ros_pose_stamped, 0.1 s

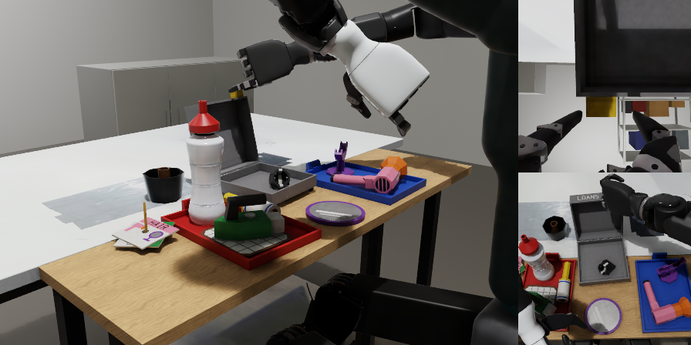R 639 -12 206, 89 9 -44, -10 99 0, 46, tips 21 64 204, 17 127 203, 3 69 135, -20 76 137, -43 84 138. L 229 60 198, 24 -63 -74, -95 1 -32, 60, tips 4 74 186, 9 154 181, 20 97 133, 42 104 129, 65 111 125. Camera -164 746 349, 67 -68 -29, -72 -70 0
right_pose: {position: {x: 0.6390, y: -0.0118, z: 0.2059}, orientation: {x: -0.044, y: 0.848, z: 0.027, w: 0.527}}
right_gripper: {position: 0.0459}
right_thumb: {thumb_x: 0.0210, thumb_y: 0.0637, thumb_z: 0.2043}
right_index: {index_x: 0.0175, index_y: 0.1275, index_z: 0.2025}
right_middle: {middle_x: 0.0033, middle_y: 0.0686, middle_z: 0.1346}
right_ring: {ring_x: -0.0202, ring_y: 0.0762, ring_z: 0.1366}
right_little: {little_x: -0.0432, little_y: 0.0840, little_z: 0.1378}
left_pose: {position: {x: 0.2291, y: 0.0596, z: 0.1983}, orientation: {x: 0.615, y: -0.701, z: 0.339, w: 0.126}}
left_gripper: {position: 0.0599}
left_thumb: {thumb_x: 0.0045, thumb_y: 0.0744, thumb_z: 0.1864}
left_index: {index_x: 0.0088, index_y: 0.1543, index_z: 0.1811}
left_middle: {middle_x: 0.0196, middle_y: 0.0969, middle_z: 0.1326}
left_ring: {ring_x: 0.0419, ring_y: 0.1039, ring_z: 0.1291}
left_little: {little_x: 0.0647, little_y: 0.1106, little_z: 0.1252}

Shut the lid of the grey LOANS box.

right_pose: {position: {x: 0.6461, y: -0.0122, z: 0.1998}, orientation: {x: -0.044, y: 0.848, z: 0.026, w: 0.527}}
right_gripper: {position: 0.0525}
right_thumb: {thumb_x: 0.0209, thumb_y: 0.0644, thumb_z: 0.2042}
right_index: {index_x: 0.0174, index_y: 0.1268, index_z: 0.2026}
right_little: {little_x: -0.0432, little_y: 0.0841, little_z: 0.1377}
left_pose: {position: {x: 0.2292, y: 0.0596, z: 0.1983}, orientation: {x: 0.615, y: -0.701, z: 0.339, w: 0.126}}
left_gripper: {position: 0.0622}
left_thumb: {thumb_x: 0.0045, thumb_y: 0.0747, thumb_z: 0.1864}
left_index: {index_x: 0.0088, index_y: 0.1537, index_z: 0.1811}
left_little: {little_x: 0.0647, little_y: 0.1106, little_z: 0.1251}
